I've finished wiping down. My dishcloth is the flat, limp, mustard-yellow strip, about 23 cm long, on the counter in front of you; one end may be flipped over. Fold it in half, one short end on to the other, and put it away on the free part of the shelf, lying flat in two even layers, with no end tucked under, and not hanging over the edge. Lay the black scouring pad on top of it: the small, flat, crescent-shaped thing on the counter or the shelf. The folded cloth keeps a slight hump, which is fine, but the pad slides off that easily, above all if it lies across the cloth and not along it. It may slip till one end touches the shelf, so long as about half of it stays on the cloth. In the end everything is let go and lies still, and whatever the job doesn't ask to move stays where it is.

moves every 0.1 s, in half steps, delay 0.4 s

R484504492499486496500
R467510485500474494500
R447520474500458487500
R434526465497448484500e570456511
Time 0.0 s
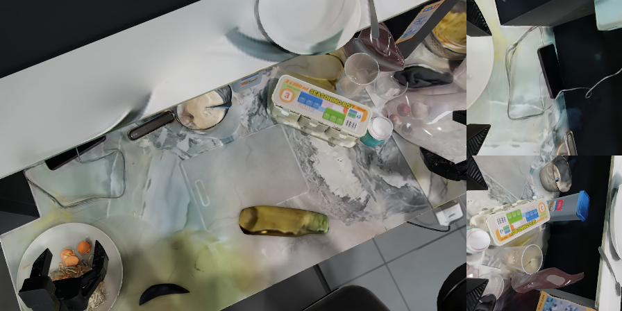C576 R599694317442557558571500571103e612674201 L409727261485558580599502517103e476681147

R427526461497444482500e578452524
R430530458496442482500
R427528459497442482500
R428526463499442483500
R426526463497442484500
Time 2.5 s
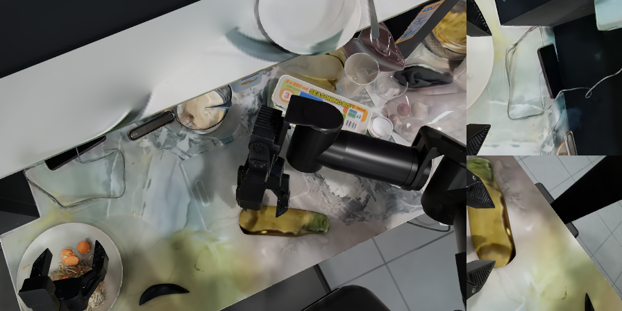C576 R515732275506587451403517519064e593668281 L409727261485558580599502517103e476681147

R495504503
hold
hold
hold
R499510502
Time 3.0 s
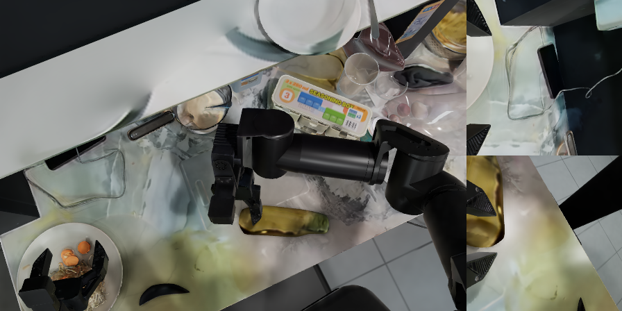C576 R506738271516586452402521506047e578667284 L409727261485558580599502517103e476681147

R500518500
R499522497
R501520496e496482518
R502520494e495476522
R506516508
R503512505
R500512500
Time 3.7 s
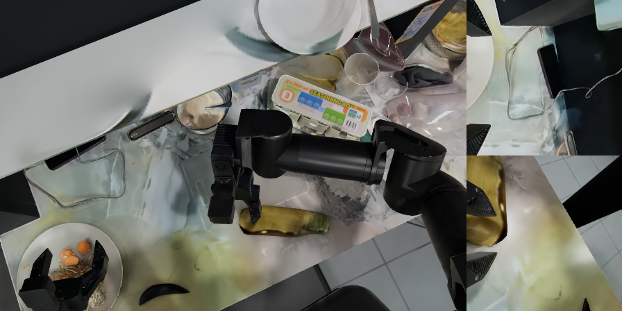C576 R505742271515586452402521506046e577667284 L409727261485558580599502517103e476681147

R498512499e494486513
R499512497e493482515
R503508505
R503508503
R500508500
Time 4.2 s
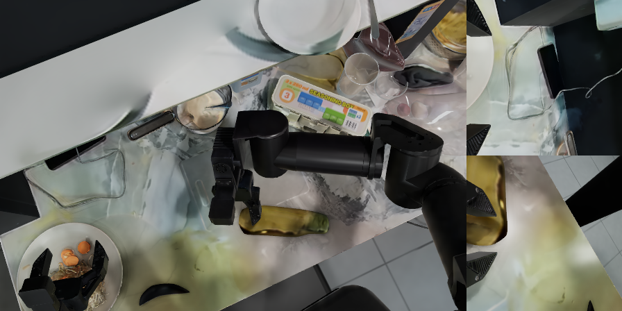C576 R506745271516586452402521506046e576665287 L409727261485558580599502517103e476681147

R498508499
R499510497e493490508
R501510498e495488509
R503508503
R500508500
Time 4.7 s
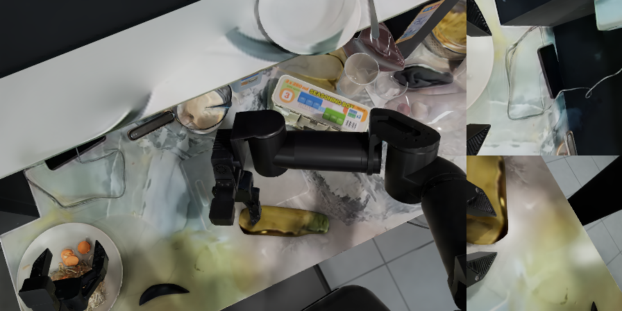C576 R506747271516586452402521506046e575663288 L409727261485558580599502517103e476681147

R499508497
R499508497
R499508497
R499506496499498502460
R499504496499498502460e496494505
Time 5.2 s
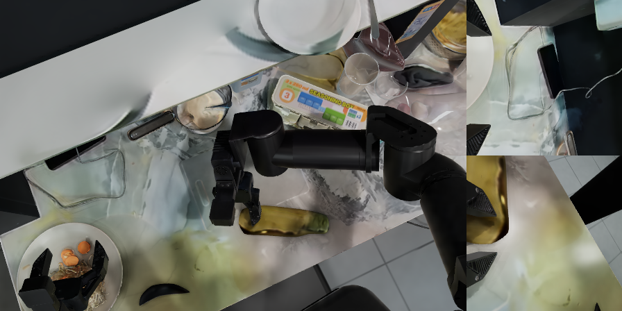C576 R506749271516586452402521506046e573662289 L409727261485558580599502517103e476681147

R501502496498500499463e496494505
R504504501501500498481
R507506498501500498492
R504504499501500498492
R504504499501500498492
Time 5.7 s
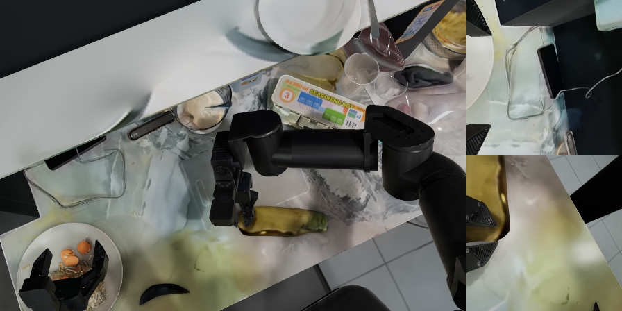C576 R505750271515586452402520505014e573661290 L409727261485558580599502517103e476681147

R504504499
R503504499
R503504499
R504504499
R504504499
R503504499
R503504499
R504504499
R504504499
R503504499
R503504499
R504504499
R504504499
R504486499501500504492
R507470498499500510492
R507448498499500516492
R506434500500500519492
R515428501501500523492
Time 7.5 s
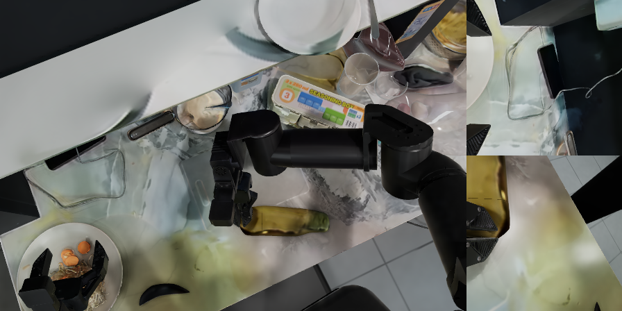C576 R505750271515587452402520505009e574660290 L409727261485558580599502517103e476681147

R522426503502500526492
R535430501500500525492
R540434499500500525492
R549444497500500525492
R554448497500500525492
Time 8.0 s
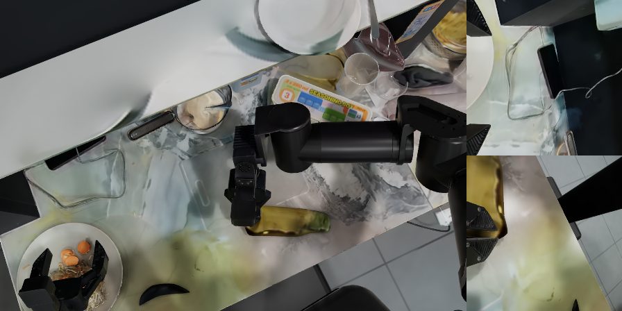C576 R509738271503588452400506505009e589656292 L409727261485558580599502517103e476681147

R560458497500500525492
R564464498500500525492e590462458
R568476497501500523492e582462456
R569482496499500523492
R571492496499500523492
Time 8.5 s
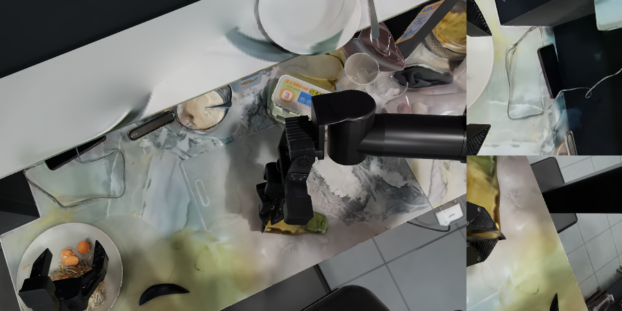C576 R521724271483587453402484505009e612646289 L409727261485558580599502517103e476681147

R570502500501502523492
R570516500501502523492
R568524499499500523492
R563534500499500521492
R557540500499502521492
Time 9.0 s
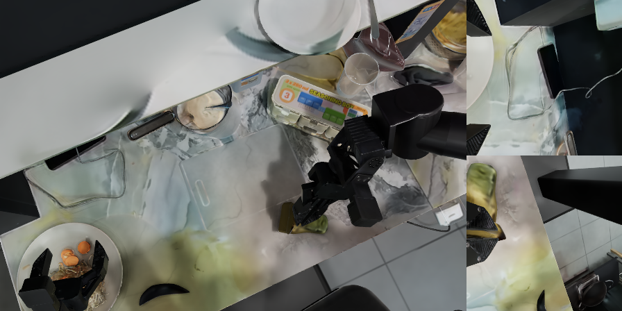C576 R538720270464581453408462505009e630636280 L409727261485558580599502517103e476681147

R547544499497502520492
R540546499498502518492
R526540498499500516492
R518536497499500516492
R506526500498500512492
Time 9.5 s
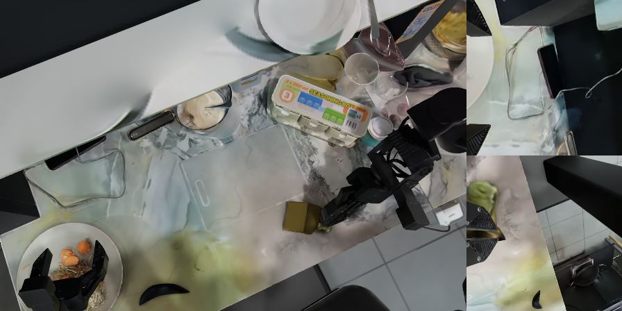C576 R552727270449573454417444504009e637631274 L409727261485558580599502517103e476681147

R504520499499502508492
R498508499500502506492
Re499510496
R493498502
R494496500
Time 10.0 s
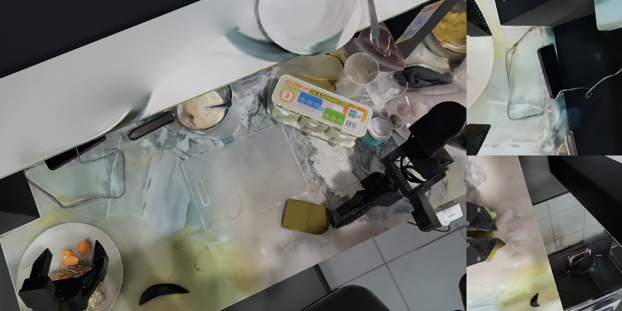C576 R560738270439564454426433504009e635636274 L409727261485558580599502517103e476681147

R494496500
R494496500
R496496501
R496496501
R496496501
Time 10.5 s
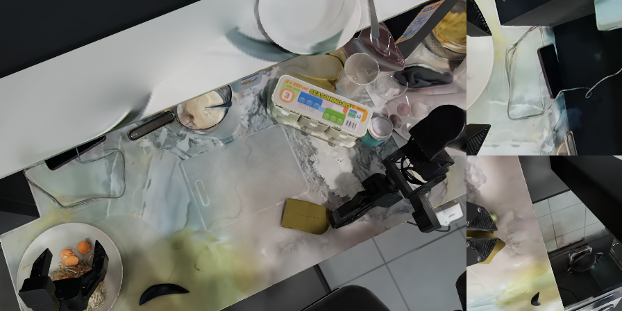C576 R560739270438564454427432505009e635637273 L409727261485558580599502517103e476681147

hold
hold
hold
R500500500500498500518
R500500500500498500518
R501502503500500500515
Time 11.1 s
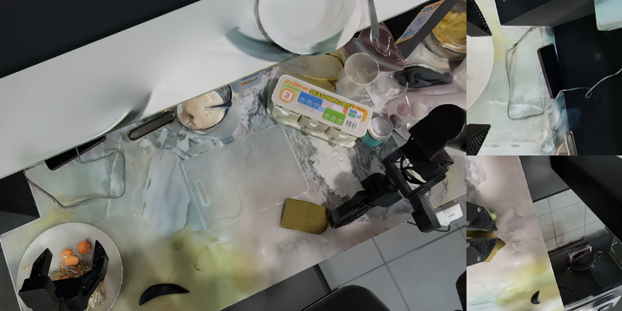C576 R559738270438563454427432505009e635637273 L409727261485558580599502517103e476681147

R503502503500502500506
hold
hold
hold
hold
R500490500495510496500
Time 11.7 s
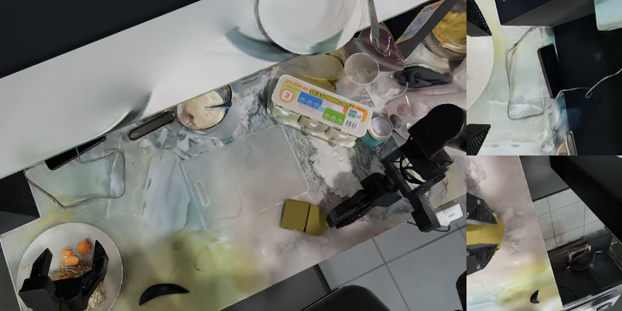C576 R559738270438563454427431505025e635637273 L409727261485558580599502517103e476681147

R500478500490522492500
R499474497483536488511
R495474496477544486511
R489488494475546485516
R480502497475548485511
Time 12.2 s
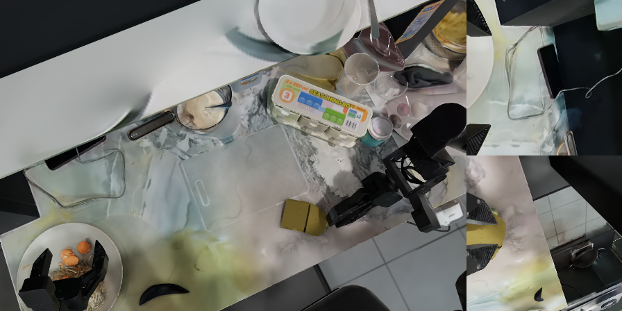C576 R559736271436563456427433511025e636636273 L409727261485558580599502517103e476681147

R474510496475548485515
R472510495475546485511
R470510494475546485515
R468510496477546486511
R468508494477546486515
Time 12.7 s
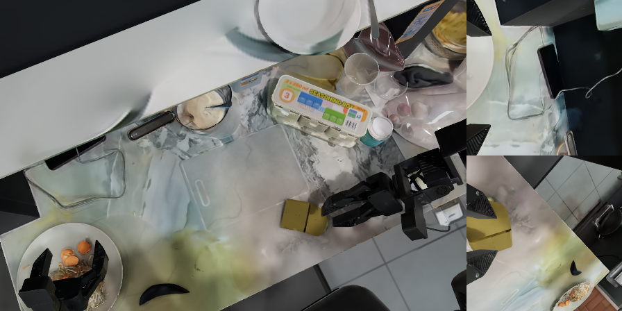C576 R555733273429564471432446549041e641628268 L409727261485558580599502517103e476681147

R466506495475548487511
R465506497475548487515
R463506498477546488511
R461504497477546488515
R458504501478546489511
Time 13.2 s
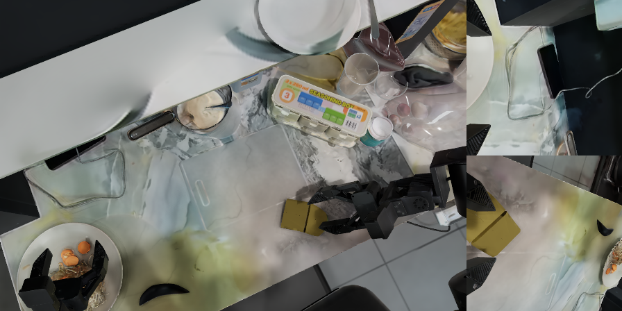C576 R547736275429570492460470586063e643625266 L409727261485558580599502517103e476681147

R458500505482540492513
R461498504484536492509
R470498507489526494508
R473494504494516498505
R486496504498508499500
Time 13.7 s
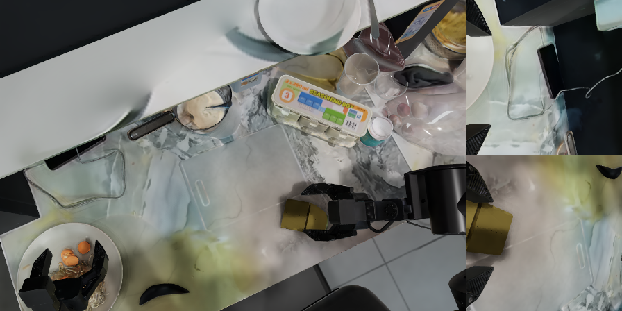C576 R540740276439579506500493600082e642629267 L409727261485558580599502517103e476681147

R489494501e501510492
R494494500e503506492
R496498492
R497500495
R496498499
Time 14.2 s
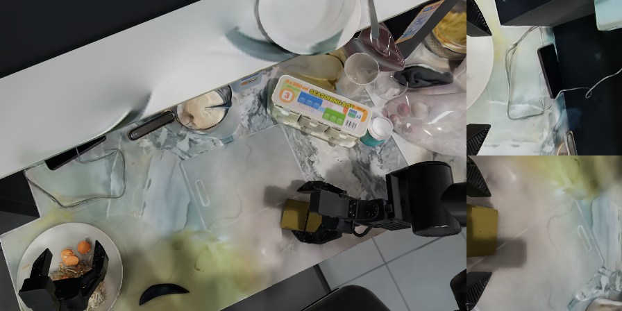C576 R536740277444582510517500598091e640634269 L409727261485558580599502517103e476681147

R496496501
hold
hold
hold
hold
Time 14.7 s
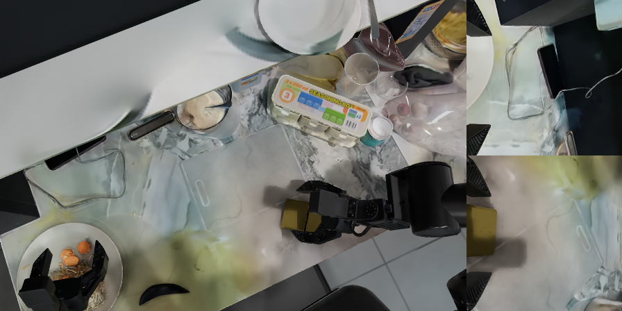C576 R536740277444582510517500598092e640635268 L409727261485558580599502517103e476681147

R499510497
R499520497498502499500
R501524498498504499500
R503522499
R503520499500504500500
R503518499
R501514498
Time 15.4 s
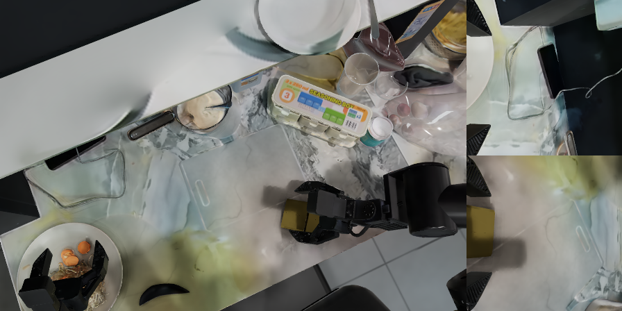C576 R535741277444582510518500598092e639636268 L409727261485558580599502517103e476681147

R502512501500502500500
R502512501
R502514501503504499500
R500512500
R501512498
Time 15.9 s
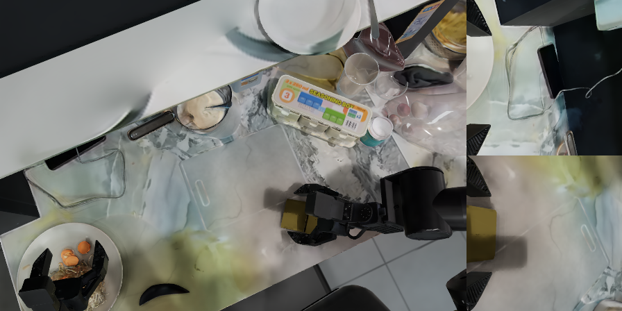C576 R534745277444582511520501598092e638639267 L409727261485558580599502517103e476681147

R504512501
R504512501500502500500
R503512499
R503512499
R502510501500502500500
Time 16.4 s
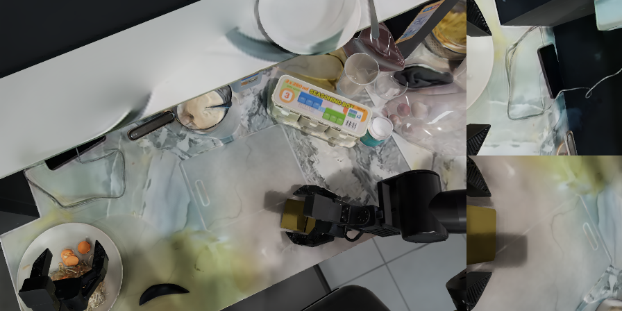C576 R534748277444582513522500598092e638642267 L409727261485558580599502517103e476681147

R502510501
R502510501
R502510501501502498500
R502508501
R503506499500502500494
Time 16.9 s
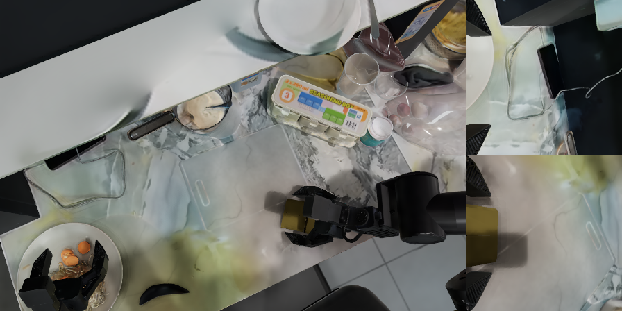C576 R534750276444582513523500597092e637643266 L409727261485558580599502517103e476681147

R504504501500502500494
R504502501500500500488
R503502503500500500488
R503502503501500498488
R503502503501500498488
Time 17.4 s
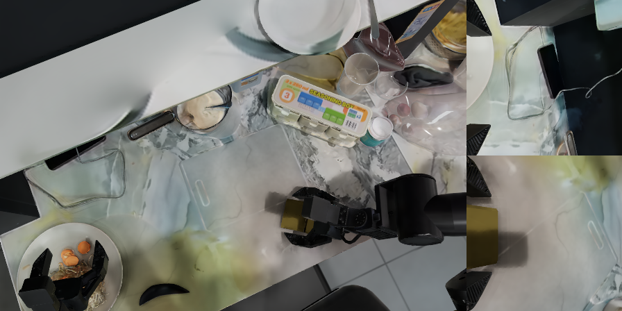C576 R534751276444582514524500597090e637644266 L409727261485558580599502517103e476681147

R499500502500500500488
R497498501500500500488
R500500500500500500488
R500500500500500500494
R500500500500500500494
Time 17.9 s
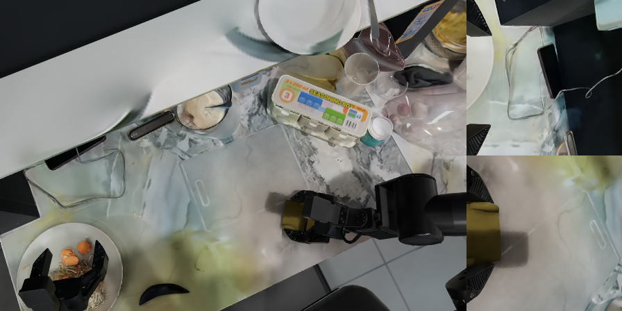C576 R535752276445582514524500597074e637644266 L409727261485558580599502517103e476681147

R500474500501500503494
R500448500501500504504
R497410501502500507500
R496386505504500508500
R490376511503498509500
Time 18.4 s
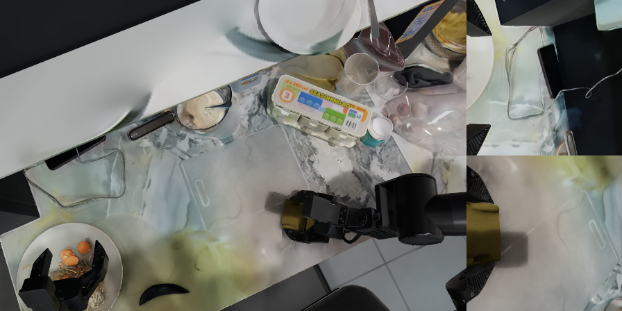C576 R534751276444582514524500597073e638643266 L409727261485558580599502517103e476681147

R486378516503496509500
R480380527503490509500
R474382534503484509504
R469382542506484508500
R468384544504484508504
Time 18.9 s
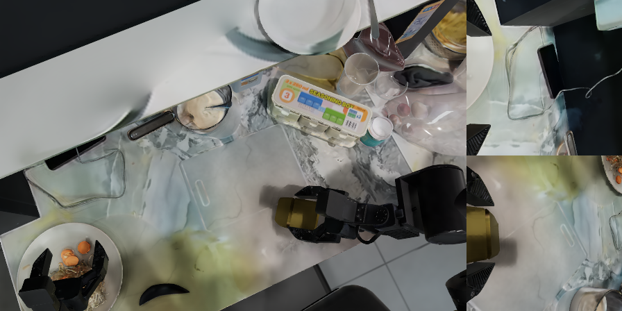C576 R534727276440579514524501597071e642626267 L409727261485558580599502517103e476681147

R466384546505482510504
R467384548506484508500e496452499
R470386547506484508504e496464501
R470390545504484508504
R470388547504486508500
